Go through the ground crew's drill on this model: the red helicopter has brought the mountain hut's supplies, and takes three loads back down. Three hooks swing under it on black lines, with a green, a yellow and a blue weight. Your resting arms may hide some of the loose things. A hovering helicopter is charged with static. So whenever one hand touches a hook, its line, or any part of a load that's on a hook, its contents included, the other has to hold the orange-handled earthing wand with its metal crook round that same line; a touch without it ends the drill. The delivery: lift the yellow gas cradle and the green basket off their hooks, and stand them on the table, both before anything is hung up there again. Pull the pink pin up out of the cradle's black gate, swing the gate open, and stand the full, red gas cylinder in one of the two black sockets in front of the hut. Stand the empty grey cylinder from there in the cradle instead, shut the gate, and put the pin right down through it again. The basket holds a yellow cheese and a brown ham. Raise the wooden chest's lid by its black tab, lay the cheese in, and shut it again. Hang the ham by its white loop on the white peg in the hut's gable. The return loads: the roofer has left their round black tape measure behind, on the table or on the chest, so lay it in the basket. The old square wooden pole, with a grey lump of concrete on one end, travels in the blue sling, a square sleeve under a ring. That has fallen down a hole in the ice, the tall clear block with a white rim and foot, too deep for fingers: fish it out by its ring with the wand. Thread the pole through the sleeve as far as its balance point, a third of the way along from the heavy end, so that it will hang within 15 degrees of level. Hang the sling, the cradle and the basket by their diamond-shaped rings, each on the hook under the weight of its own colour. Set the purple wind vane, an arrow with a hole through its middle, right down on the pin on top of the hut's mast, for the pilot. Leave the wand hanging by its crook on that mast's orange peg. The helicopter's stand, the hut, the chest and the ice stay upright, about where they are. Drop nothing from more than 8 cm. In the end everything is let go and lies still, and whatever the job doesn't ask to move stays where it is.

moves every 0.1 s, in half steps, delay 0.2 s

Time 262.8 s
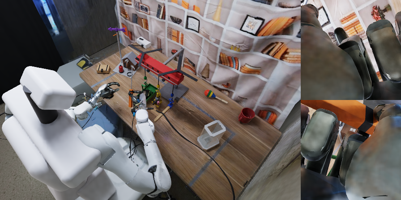C553 R467748451424519563437451439013e505721299 L447742456599486504499526597032e314721392

R488522498519514479491
R490522499519514479491
R488522500517516479491
R490522501517516477491
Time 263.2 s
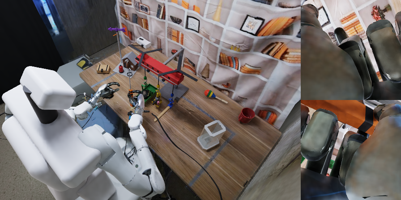C553 R467749452434521572425471440013e499726298 L447742456599486504499526597032e314721392

R488518502517516477491
R490520503517516479491
R490520503517516479491
R492520503517516477491
